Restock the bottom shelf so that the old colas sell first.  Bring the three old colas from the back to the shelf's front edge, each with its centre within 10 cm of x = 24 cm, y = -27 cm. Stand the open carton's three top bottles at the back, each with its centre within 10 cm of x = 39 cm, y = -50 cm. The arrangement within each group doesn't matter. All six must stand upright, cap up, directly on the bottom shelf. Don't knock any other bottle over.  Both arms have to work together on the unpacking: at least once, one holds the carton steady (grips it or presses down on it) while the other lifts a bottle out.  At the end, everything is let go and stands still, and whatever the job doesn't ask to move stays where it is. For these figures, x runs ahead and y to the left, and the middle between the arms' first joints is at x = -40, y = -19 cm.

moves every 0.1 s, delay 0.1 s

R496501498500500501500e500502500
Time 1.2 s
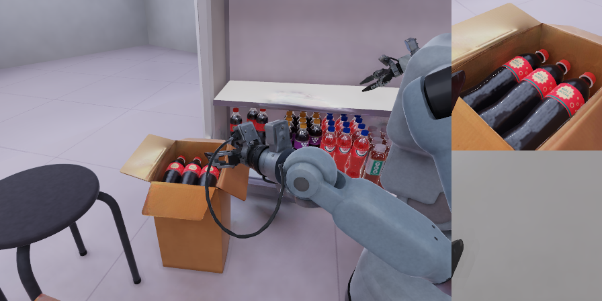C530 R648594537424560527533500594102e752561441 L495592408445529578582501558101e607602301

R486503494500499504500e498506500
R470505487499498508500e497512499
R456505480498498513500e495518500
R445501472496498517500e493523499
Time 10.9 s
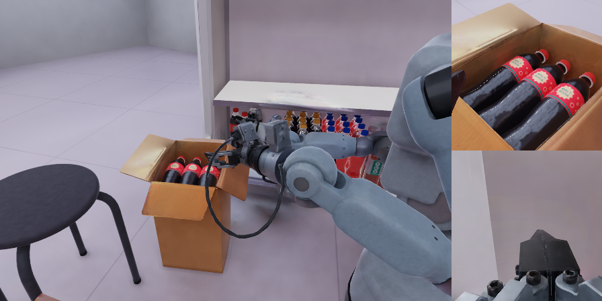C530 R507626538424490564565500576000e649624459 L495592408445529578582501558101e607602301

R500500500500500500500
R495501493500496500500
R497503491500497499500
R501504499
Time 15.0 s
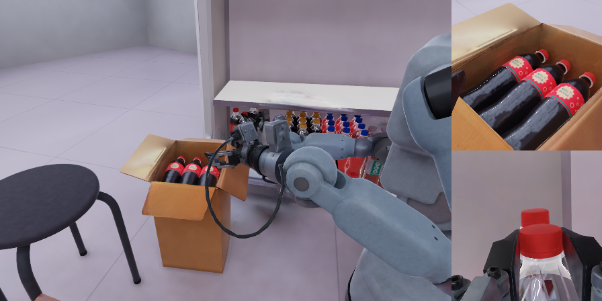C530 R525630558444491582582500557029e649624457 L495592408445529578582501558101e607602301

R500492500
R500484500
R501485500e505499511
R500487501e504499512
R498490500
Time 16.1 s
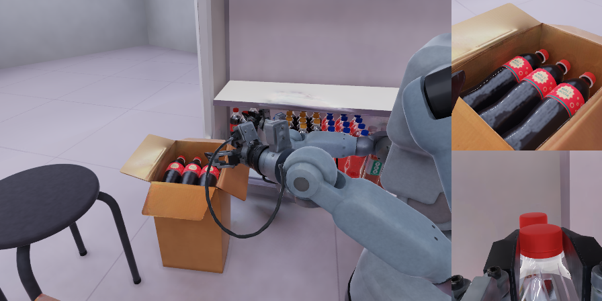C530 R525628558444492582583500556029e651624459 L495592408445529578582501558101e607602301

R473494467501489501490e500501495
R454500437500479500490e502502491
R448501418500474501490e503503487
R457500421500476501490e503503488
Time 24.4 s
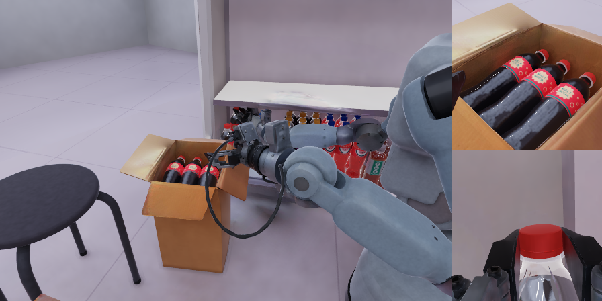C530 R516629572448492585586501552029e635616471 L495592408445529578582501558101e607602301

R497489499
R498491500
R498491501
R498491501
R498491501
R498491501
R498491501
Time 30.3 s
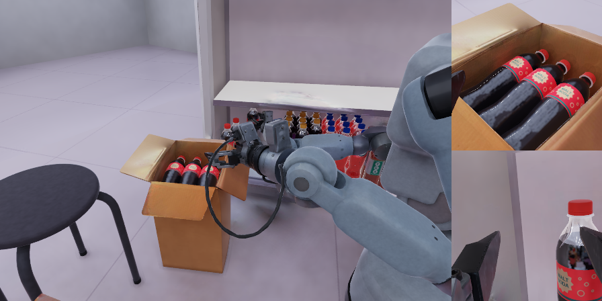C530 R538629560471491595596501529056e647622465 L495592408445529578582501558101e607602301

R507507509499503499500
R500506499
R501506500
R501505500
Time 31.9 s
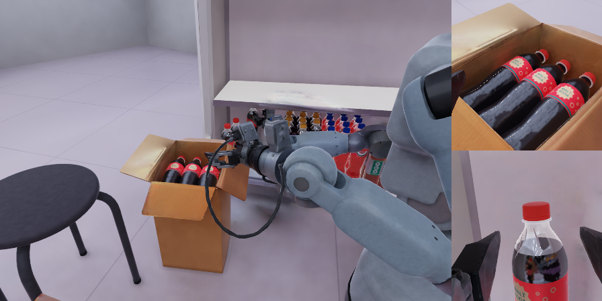C530 R543631567478492597598501522056e645621466 L495592408445529578582501558101e607602301

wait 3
R499499507e496498501
R495498523501501500500e485494506
R492495540502503500500e472487511
R490495547502503500500e465483514
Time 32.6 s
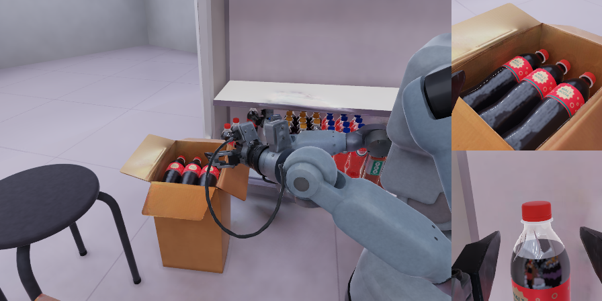C530 R542631572479491597598500521056e641620467 L495592408445529578582501558101e607602301

R491498541e468483512
R494501527e478487508
R498501512e489493504
R499500502
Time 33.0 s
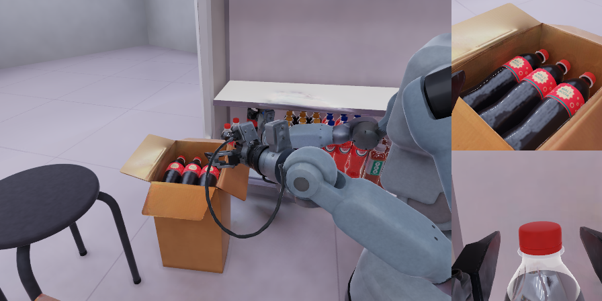C530 R539630586481490598598500519056e632615471 L495592408445529578582501558101e607602301

hold
R499498500
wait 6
R500500500500501500460
R500500500500501500460
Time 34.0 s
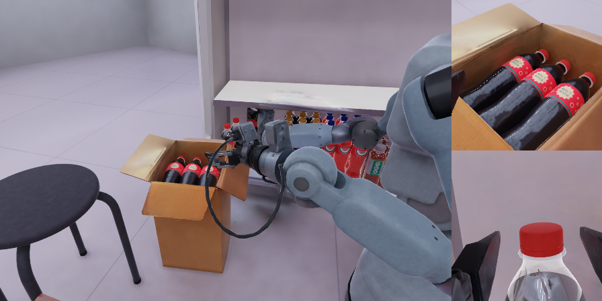C530 R539630586481490598598500519056e631614471 L495592408445529578582501558101e607602301

R500500499500500500460
R501501500500500500472
R500501500500500500472
R500500500500500500472
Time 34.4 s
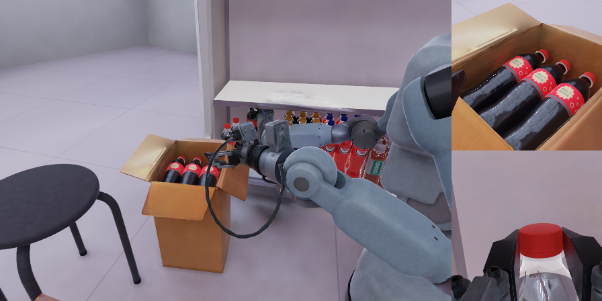C530 R539630586481490598598500519029e631614471 L495592408445529578582501558101e607602301

R500492500
R500485500
R500486500
R500488501e505499508
R500493501e504499508
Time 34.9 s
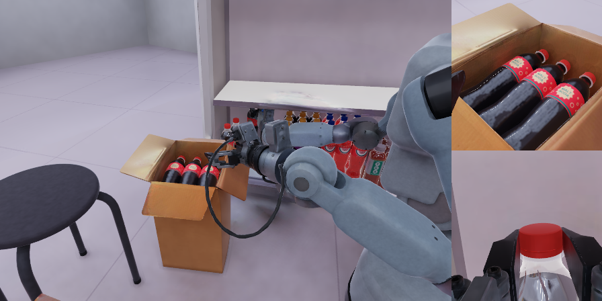C530 R539628586482492598598500518029e632615471 L495592408445529578582501558101e607602301

R498491500
R496490499
R497491500
R497492500
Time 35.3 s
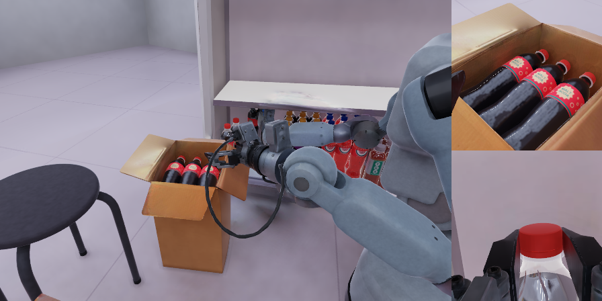C530 R540628586482492598598500518029e633615473 L495592408445529578582501558101e607602301

R497492500
R497492500
R498492499
R496492494501499501490e502502499
R493494480502496500490e512507495
R490496459503491499490e525514489
R488499437504487499490e537519483
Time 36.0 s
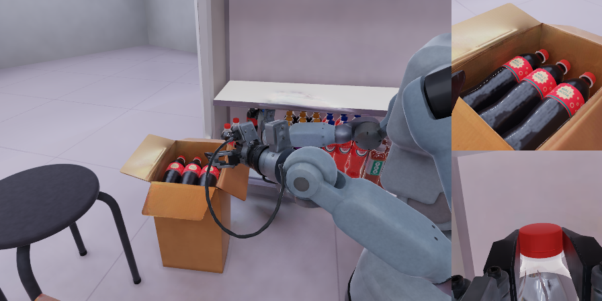C530 R538627581478490597598499522029e636616471 L495592408445529578582501558101e607602301

R486499419503484500490e544520479
R487499406501482500490e547518477
R492498402499482501490e548515477
R498496407498484502490e544511479
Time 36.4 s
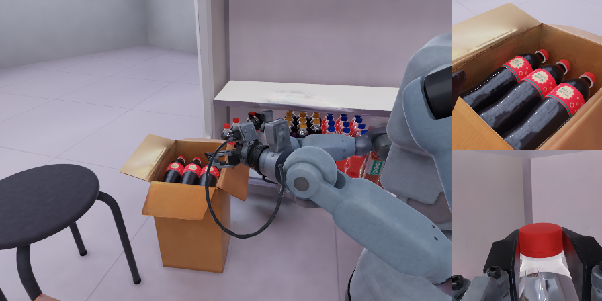C530 R533628555460488591592497540029e650623464 L495592408445529578582501558101e607602301

R501495423497488502490e534506484
R502495452498492501490e521503490
R501495480499497501490e510501496
R501496496
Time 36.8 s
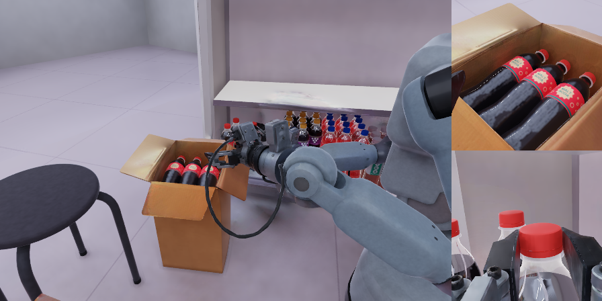C530 R532628524445491583583500555029e664626457 L495592408445529578582501558101e607602301

R500496500
R500496500
R500496500
R500496499
R500496499
R500496500
R500497500
R500497500
R488497495
R476497490
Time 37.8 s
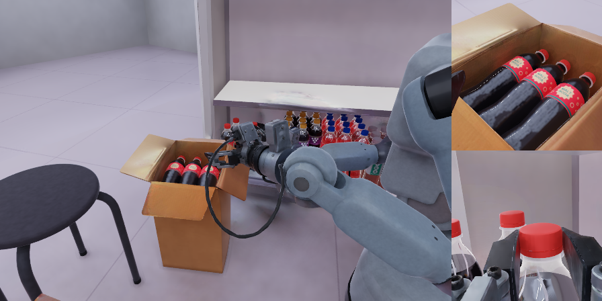C530 R532628524445491583584500555029e663626458 L495592408445529578582501558101e607602301

R472495488e473495514
R477496491e477493521
R485495495
R490496496
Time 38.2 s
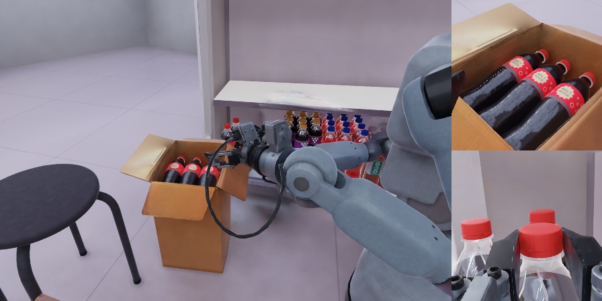C530 R523628521445491583584500555029e655625461 L495592408445529578582501558101e607602301

R496507498e494496514
R499516499e494495517
R499511499502499500529
R499507499500499499529
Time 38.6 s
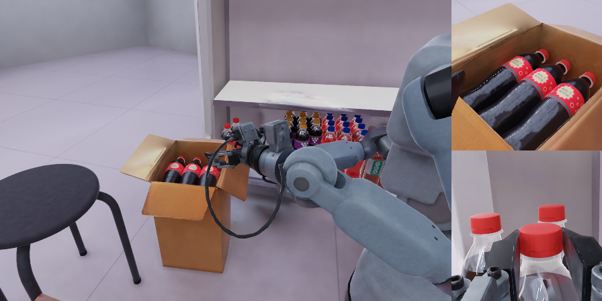C530 R522630520445490583583501555030e652623465 L495592408445529578582501558101e607602301

R501506499500500499525
R501504499500500499509
R501504500
R501503499
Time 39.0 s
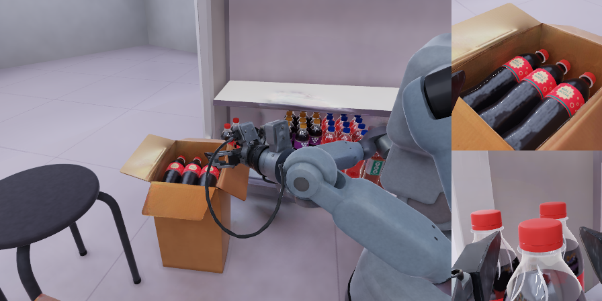C530 R521631520445489583583501555056e652623466 L495592408445529578582501558101e607602301

R501503499
R501503499
R517503476
R534502452
R525506460
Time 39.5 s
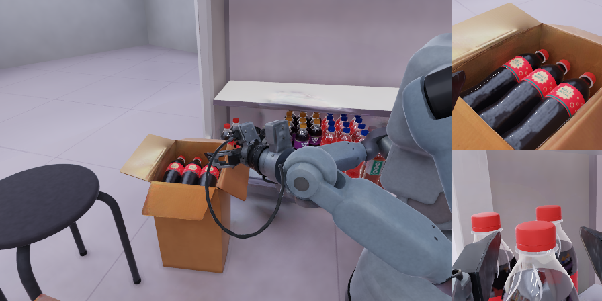C530 R526630515446489583584500555056e654624465 L495592408445529578582501558101e607602301

R508505485e508501500
R502502501e500499505
hold
R501503499
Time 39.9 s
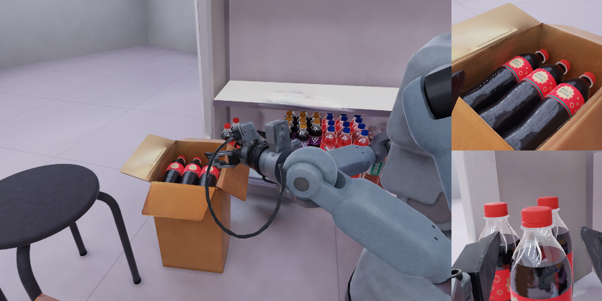C530 R529630508445490583583500556056e659625463 L495592408445529578582501558101e607602301

R501503499
R501503499
R501502500
R501502500
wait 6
R500499500 L498501502498503500500
R499498499 L495501505496506500500
R495494495497498503500 L490502508493509499500e455472473
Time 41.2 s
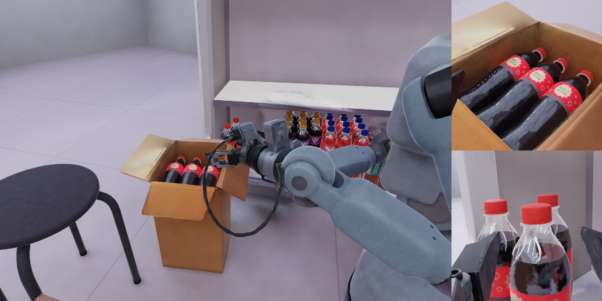C530 R530631508445490583583500555056e659625463 L495592409447530579584502555101e603599299

R492490492494496505500 L487502510490512499500e441459468
R486484485490494508492e497497509 L484507512487514499494
R483481481488492510492e494497511 L483508514486514498494
R477475475486490512486 L482507517486513498494e428440489
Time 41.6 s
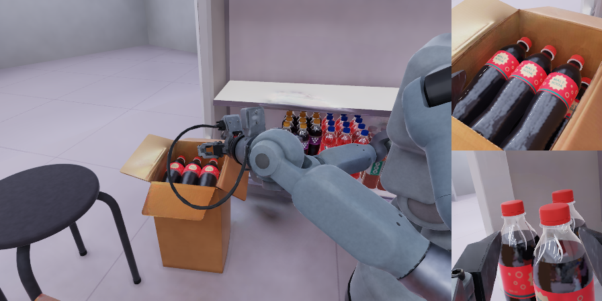C530 R526628504441495580579512560053e659625464 L491593415463543582592508538099e580585291

R474475472484489512490 L482506518486513498500e430430494
R472473469482489514486 L484512517485512498500
R472473469480489514490e485496507 L484512518486510498500
R472475467479489513485e482494511 L485511520488509498495
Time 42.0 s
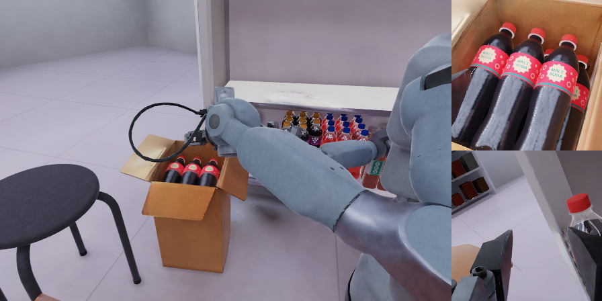C530 R515621492429503570565541564037e656624464 L486596423479559578598511518095e553559291

R471473465481489513490 L484511520488509498495
R472479463481490511486 L483514520487508498495
R474484465480491509490e480495501 L482516520487507498500
R477489469481493506486e478493506 L484521520487506498500
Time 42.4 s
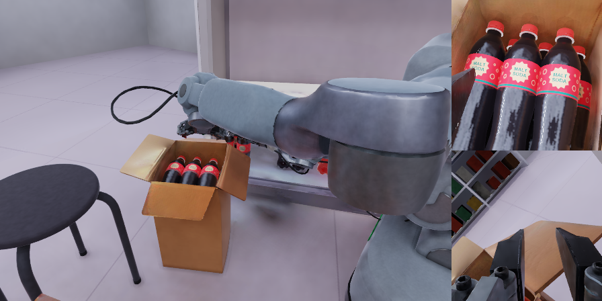C530 R505615479419509558549565558023e651623464 L482598432490570571599510505090e535531302

R478490469484493503491 L484521521488506497500
R483496472487495500486 L484520524489507497495
R488501480491497498490e482493504 L482520524490506497500
R493504488494499497500e483491513 L484518521492505497495
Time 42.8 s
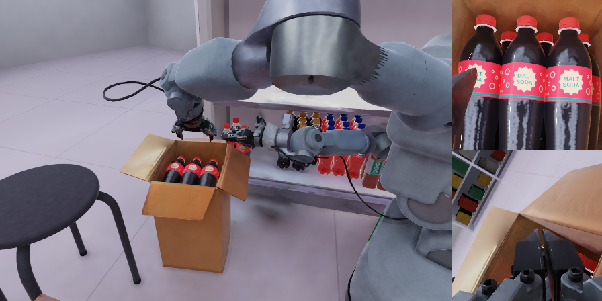C530 R497614466414521547542580542002e643621464 L477606443501582557600505491087e523512329

R495502493497500497500 L486515518494504498500
R497511496 L488511513496502499500
R498520498e500498506 L492508510497502499500
R500517500e501498508 L495505504
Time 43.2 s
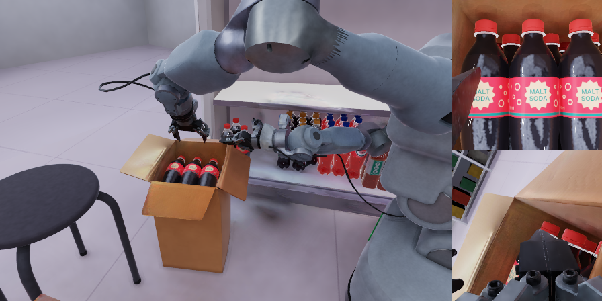C530 R495616463414525545544581539000e639619466 L473611450506586551599501486084e518510345

R499505501 L497502501
R498496500
R499497500
R499497500
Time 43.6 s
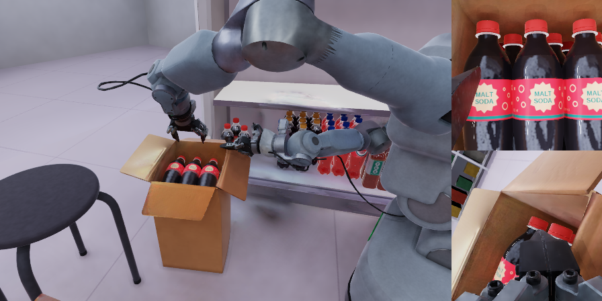C530 R495621463415526545545580539000e639619468 L472612451507587549599501485084e517510348

R499497500
R499497500
R499498500
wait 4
R500501500
hold
hold
hold
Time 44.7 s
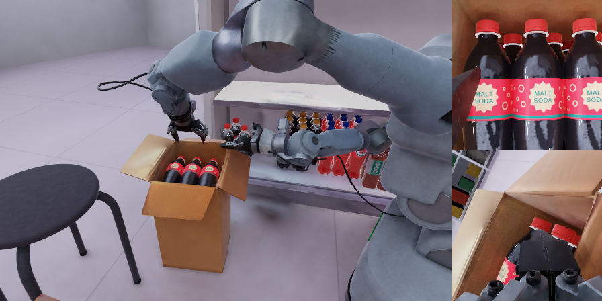C530 R495621463415526545545581539000e639619468 L472612451507587549599501485084e517510348

hold
R500503500
R500504500
R500505500
R500505500
R501504500
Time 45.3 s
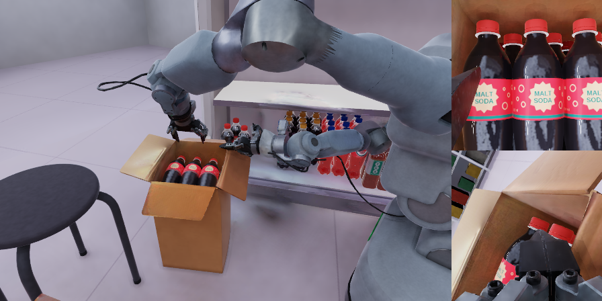C530 R495622463415525545545581539000e639619468 L472612451507587549599501485084e517510348

R501503500
R501504500
R501505500
R501505500
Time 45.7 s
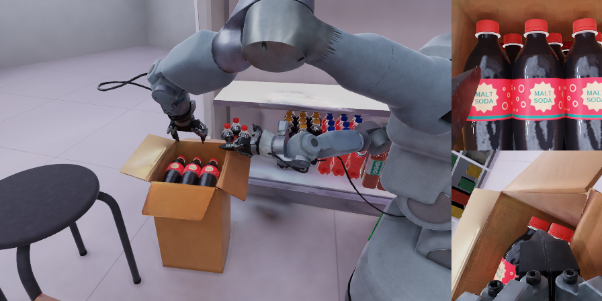C530 R495622463414525545544581539000e639619468 L472612451507587549599501485084e517510348

R501506500
R501507500
R501507500
R502508500
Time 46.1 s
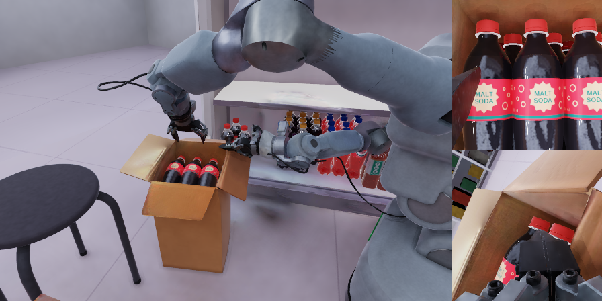C530 R494622463414524545544581539000e639619468 L472612451507587549599501485084e517510348

R502508500
R502509500
R502509500
R502509500
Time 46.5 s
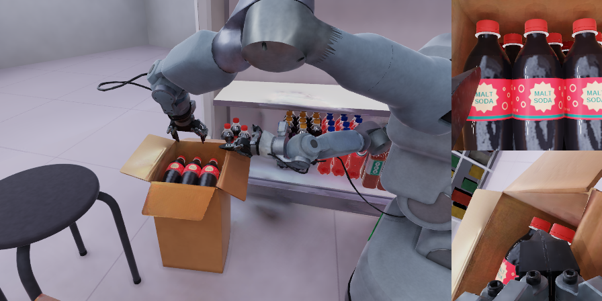C530 R494622463414524545543581539000e639619468 L472612451507587549599501485084e517510348

R502510500
R502510500
R502510500
R502510500
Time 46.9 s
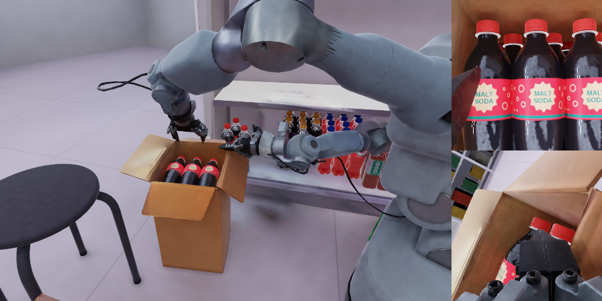C530 R494622463414524545543581539000e640619468 L472612451507587549599501485084e517510349

R502511500 L499504490493500501492
R502511500 L497508480485500502492
R502511500 L495514469477500503488
R502511500 L492520460471499504492
R502511500 L492526461473499504489
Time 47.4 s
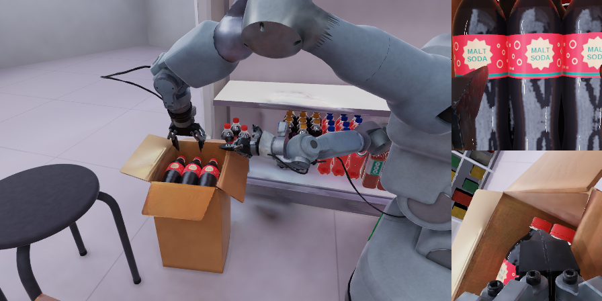C530 R494622463414523545543582539000e640619468 L471618441504596526599500485073e518506357

R502511500 L493529466477500504492e504493550
R502511500 L496533471482500502495e503499545
R502512500 L495531477486500502500
R502512500 L496526485492499501500
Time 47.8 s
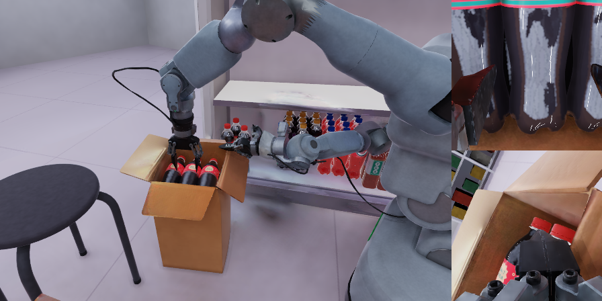C530 R494622463414523545543582539000e640619468 L469629429500600497599500485064e519504374

R503512500 L498520493496499501500
R503512500 L499519498e501505517
R503512500 L500522500e502506520
R503512500 L499520499
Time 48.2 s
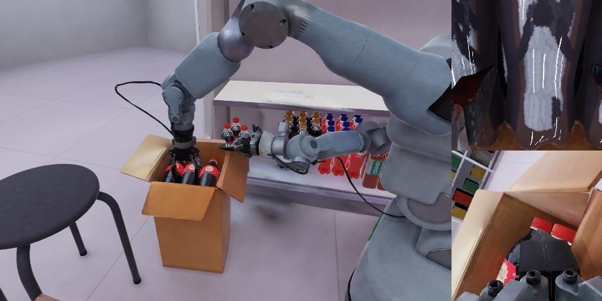C530 R494622463414523545543582539000e640619468 L468638427499600493599500486064e519508380

R503512500 L499517501
R503512500 L500512507
R503512500 L500509509e503504517
R503513500 L499506507e504501515
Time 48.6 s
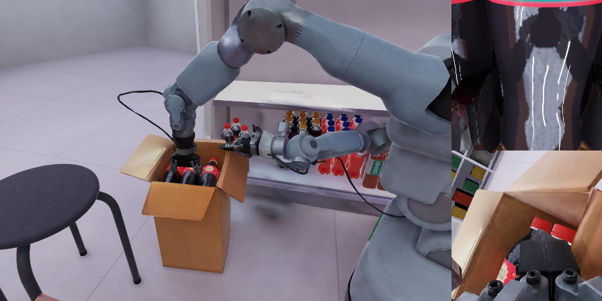C530 R494622463414523545543582539000e640619468 L469643428500600492599499487061e519511385

R503513500 L498503502
R503513500 L498502502
R503513500 L498501502
R503513500 L498501502
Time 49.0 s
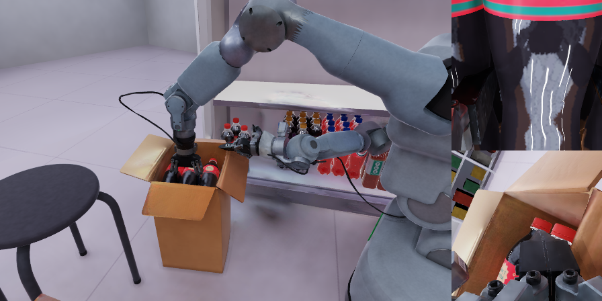C530 R494622463414523545542582539000e640619468 L469644429499600491599499487061e520511388

R503513500 L498501502
R503513500 L498501502
R503513500 L498501502
R503513500 L498501502500501501460
R503513500 L498501502500501501460
R503513500 L499502502500501500460
R503513500 L499502502501501500460
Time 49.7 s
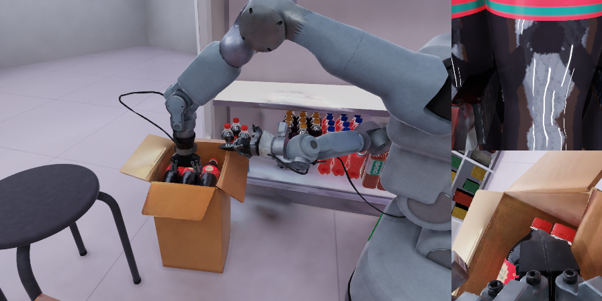C530 R494622463414523545542582539000e640619468 L468644429499600491599500486057e520511388

R503513500 L499502502501501501460
R503513500 L499494502
R503513500 L499487502
R503513500 L499472503
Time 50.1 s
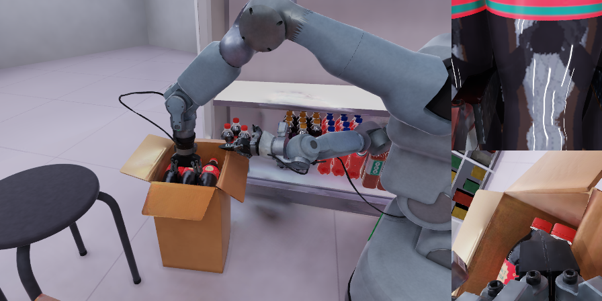C530 R494622463414523545542582539000e640619468 L468644429499600492599500486057e520510387

R503513500 L499460505e512473502
R503513500 L498448506504500500490e515465495
R503513500 L497442506506500500490
R503513500 L495442506511499500490
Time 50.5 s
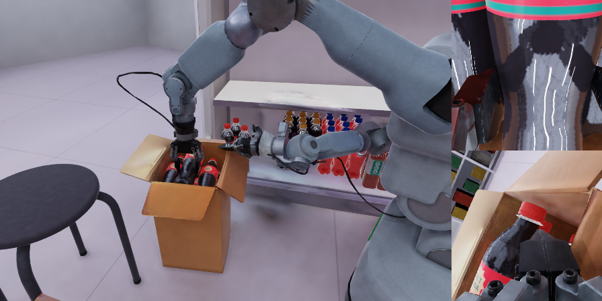C530 R494622463414523545542582539000e640619468 L470629430501600494599499485057e524501385

R503513500 L497446509515500500490
R503513500 L499458507514500499490
R503513500 L500468508512500499490
R503513500 L501483506507500500490
